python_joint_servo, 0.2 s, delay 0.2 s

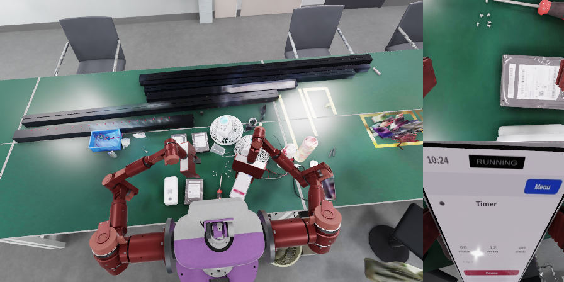R joints 153 -67 -133 -100 82 125 94, 336 -183 103, -19 13 -97, -45 -89 -3, 81. L joints 25 78 -29 -104 -74 97 10, 402 69 156, -2 -34 -94, -100 4 0, 92. Camera -98 21 1300, 50 -3 -87, -9 -100 -1
right.servo_j([2.665, -1.166, -2.321, -1.742, 1.436, 2.181, 1.639])
right.gripper.move(0.081)
left.servo_j([0.431, 1.362, -0.501, -1.813, -1.290, 1.698, 0.177])
left.gripper.move(0.092)

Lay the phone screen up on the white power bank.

right.servo_j([2.657, -1.305, -2.285, -1.639, 1.298, 2.125, 2.060])
right.gripper.move(0.041)
left.servo_j([0.423, 1.402, -0.483, -1.830, -1.234, 1.696, 0.003])
